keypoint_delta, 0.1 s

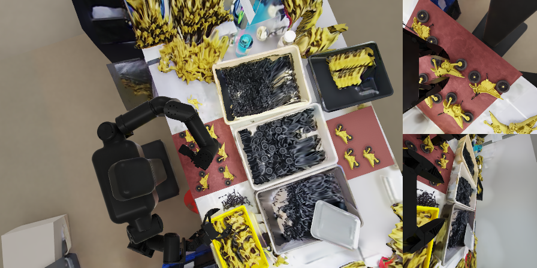R 134 1316 -294, 79 26 56, 58 0 -82, 94. L 9 1487 -4, 5 100 7, 52 -9 85, 50. Camera 1511, 0 100 9, 100 0 0

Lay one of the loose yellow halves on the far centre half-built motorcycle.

L501503501492501489505498510
